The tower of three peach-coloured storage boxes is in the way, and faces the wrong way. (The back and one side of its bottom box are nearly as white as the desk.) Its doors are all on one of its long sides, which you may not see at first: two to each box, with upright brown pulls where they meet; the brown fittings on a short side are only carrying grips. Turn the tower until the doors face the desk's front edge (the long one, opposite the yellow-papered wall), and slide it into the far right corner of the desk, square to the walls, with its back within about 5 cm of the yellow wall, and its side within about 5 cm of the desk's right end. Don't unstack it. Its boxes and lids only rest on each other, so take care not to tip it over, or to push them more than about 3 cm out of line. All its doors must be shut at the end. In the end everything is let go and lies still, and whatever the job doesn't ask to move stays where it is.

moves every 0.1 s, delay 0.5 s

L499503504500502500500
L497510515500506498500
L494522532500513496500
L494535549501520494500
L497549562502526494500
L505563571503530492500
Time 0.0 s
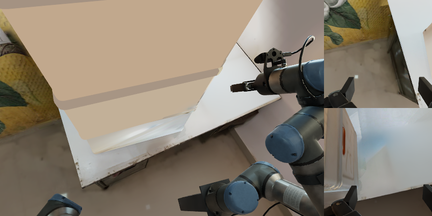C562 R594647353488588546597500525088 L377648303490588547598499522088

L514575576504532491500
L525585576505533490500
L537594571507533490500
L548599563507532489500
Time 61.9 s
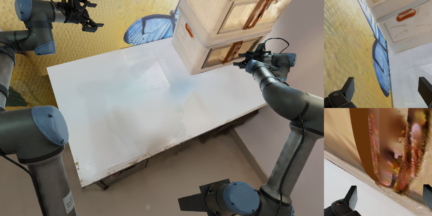C562 R646725463431558543554501584088 L450662449572540556539543419088

R495499507500499500500
R496499505
R496499504
R500485485
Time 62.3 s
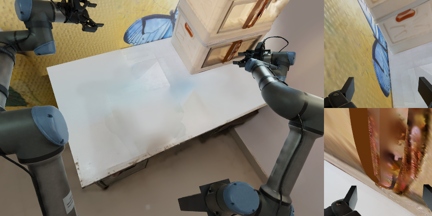C562 R645725465431558543554501584088 L450662449572540556539543419088

R504470467
R508458452
R510457452
R508459453
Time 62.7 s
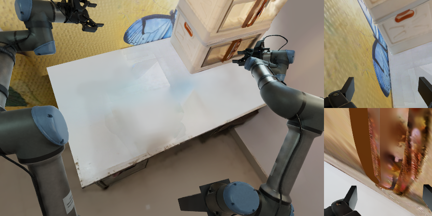C562 R645725467431558543553501585088 L450662449572540556539543419088

R508460454
R505474471
R502488488
R499499500
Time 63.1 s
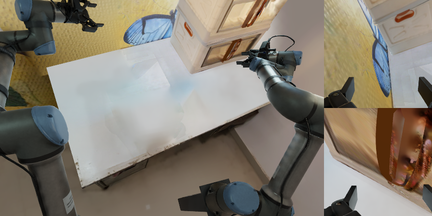C562 R647712451430558543553501585088 L450662449572540556539543419088

R498500501
R500500500
hold
hold
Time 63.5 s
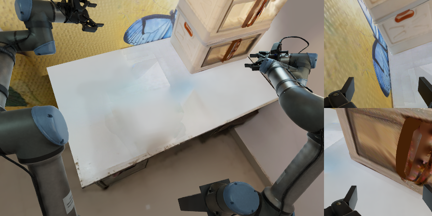C562 R649704441430558543553501585088 L450662449572540556539543419088

hold
hold
hold
hold
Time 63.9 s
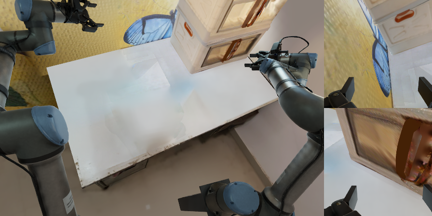C562 R649704442430558543553501585088 L450662449572540556539543419088

hold
hold
hold
hold
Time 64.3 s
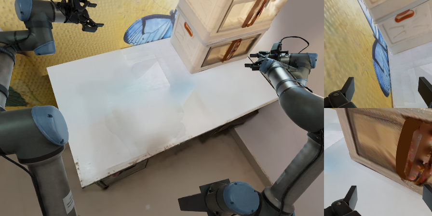C562 R649704442430558543553501585088 L450662449572540556539543419088

hold
hold
hold
hold
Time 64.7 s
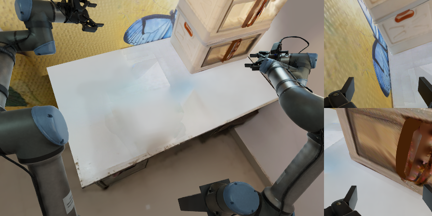C562 R649704442430558543553501585088 L450662449572540556539543419088

hold
hold
hold
hold
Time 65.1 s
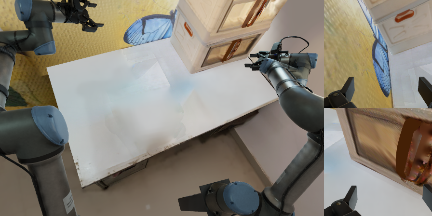C562 R649704442430558543553501585088 L450662449572540556539543419088

done
